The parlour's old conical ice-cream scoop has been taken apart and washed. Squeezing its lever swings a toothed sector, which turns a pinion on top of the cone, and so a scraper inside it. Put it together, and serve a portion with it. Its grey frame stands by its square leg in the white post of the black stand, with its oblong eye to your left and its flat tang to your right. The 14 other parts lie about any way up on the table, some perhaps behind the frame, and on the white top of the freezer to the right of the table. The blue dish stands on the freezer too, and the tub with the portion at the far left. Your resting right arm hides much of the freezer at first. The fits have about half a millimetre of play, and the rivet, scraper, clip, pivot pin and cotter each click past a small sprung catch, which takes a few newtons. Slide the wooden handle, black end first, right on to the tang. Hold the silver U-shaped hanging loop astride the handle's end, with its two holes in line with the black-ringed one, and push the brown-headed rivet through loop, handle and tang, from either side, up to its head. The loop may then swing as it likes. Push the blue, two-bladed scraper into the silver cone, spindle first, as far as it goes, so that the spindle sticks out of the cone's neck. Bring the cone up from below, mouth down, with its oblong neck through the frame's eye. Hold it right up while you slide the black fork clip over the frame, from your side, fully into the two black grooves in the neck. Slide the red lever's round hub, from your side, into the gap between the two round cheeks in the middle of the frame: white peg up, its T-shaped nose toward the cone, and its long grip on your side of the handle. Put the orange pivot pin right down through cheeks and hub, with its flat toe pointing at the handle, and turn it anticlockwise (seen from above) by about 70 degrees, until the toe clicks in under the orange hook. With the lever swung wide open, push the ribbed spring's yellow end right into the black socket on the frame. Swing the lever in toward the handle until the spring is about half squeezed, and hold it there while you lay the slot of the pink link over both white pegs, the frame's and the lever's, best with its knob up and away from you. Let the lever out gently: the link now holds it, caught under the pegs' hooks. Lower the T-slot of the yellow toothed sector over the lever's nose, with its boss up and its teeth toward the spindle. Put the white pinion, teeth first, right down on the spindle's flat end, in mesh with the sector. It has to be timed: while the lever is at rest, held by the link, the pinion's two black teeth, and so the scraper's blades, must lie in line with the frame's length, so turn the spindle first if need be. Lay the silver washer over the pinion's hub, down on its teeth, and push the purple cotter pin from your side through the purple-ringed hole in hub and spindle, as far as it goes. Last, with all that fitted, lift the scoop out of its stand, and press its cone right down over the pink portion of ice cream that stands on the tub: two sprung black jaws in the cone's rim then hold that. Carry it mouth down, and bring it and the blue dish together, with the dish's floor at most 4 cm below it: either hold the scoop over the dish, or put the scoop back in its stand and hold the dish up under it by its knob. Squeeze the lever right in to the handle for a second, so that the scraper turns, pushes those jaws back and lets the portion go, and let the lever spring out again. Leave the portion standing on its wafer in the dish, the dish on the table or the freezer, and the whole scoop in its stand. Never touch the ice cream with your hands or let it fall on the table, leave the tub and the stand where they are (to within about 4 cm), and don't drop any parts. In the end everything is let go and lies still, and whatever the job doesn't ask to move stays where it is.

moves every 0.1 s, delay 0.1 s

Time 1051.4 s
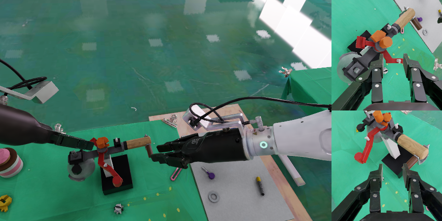C550 R501626319421558520543529586034e596528263 L457621320557578526578460451033e405528245

L503501507507513511500
L502501507507513511500
L501500508508514511500
L502501507507514511500
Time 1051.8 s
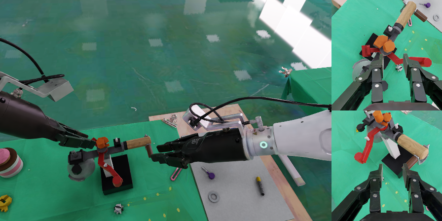C550 R501626319421558520543529586034e596528263 L458621323550583525572476435033e410525248

L501501507507514511500
L502501507507514511500
L502503506505509508500
L504505503502505504500
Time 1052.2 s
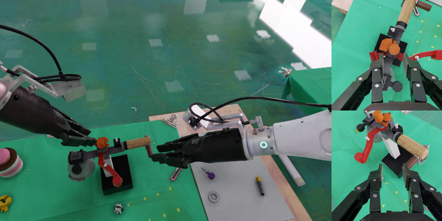C550 R501626319421558520543529586034e596528263 L458622326541588525559495419033e415521251

L502507502501503502500
L503508502501503502500
L503507502501503502500
L503505503
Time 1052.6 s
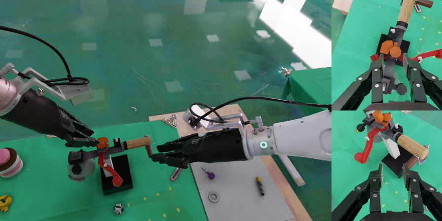C550 R501626319421558520543529586034e596528263 L459624327539589525555499416033e418522252

L501503501
hold
hold
hold
